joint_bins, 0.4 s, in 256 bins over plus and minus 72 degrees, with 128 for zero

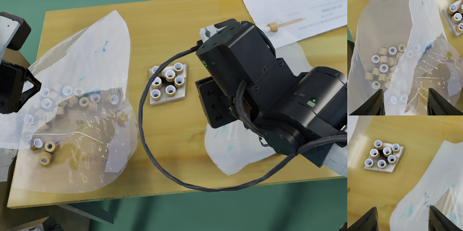R joints 46 73 63 -45 14 18, 258 -40 193, 57 24 -79, 40 -92 0, 49. L joints 18 67 69 -68 18 35, 258 279 210, 45 -18 -87, -35 -94 1, 43. Camera 0 1 700, 38 6 -92, 3 -100 -5

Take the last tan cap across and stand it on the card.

done
